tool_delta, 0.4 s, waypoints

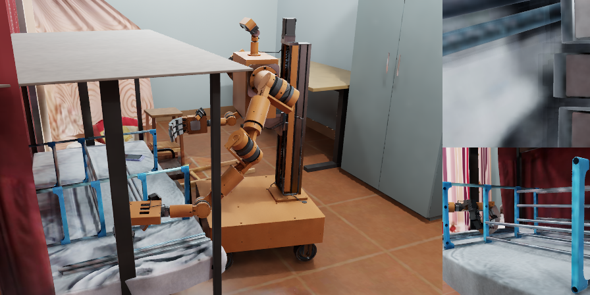R -180 747 2458, 23 -12 -97, 56 -80 23, 114, tips -131 -31 146, -225 -161 110, -204 -194 105, -174 -219 94. L -343 925 1524, 9 97 23, -63 23 -74, 35, tips -135 61 127, -131 103 125, -106 129 125, -82 154 114. Base. Camera 964, 0 34 94, 100 0 0

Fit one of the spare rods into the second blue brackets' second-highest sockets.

R500500500500500500499t500500500i500500500m500500500r500500500 L500501504500500500499t500500500i500500500m500500500r500500500 B500500500
